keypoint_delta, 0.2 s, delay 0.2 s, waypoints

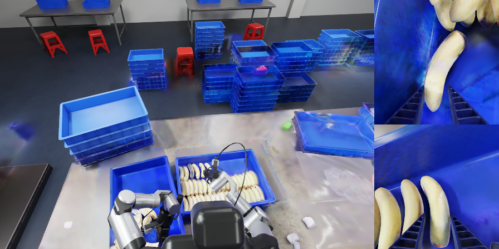R 151 1226 721, -11 69 71, 97 22 -7, 40. L -178 1232 268, -33 78 -53, -39 40 83, 37. Camera 1253, -1 71 70, 100 1 0

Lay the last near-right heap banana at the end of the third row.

R500501500497497501506499500 L498502499511491479492510518
